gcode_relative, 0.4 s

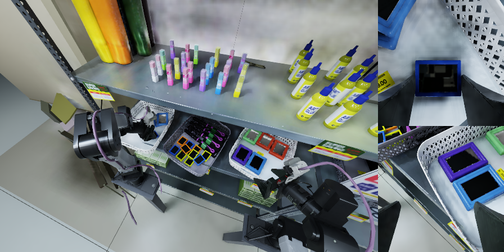R 163 -209 150, 67 65 -34, 70 -72 0, 87. L 252 368 21, 62 -45 -64, -56 -83 4, 52. Camera -120 1 700, 58 22 -79, 35 -94 0

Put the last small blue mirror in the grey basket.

T1 G91 G1 X0.0 Y0.0 Z0.0 A0.0 B0.0 C0.0 S86.5
T2 G91 G1 X-7.8 Y4.7 Z21.4 A0.3 B0.2 C-0.3 S10.6
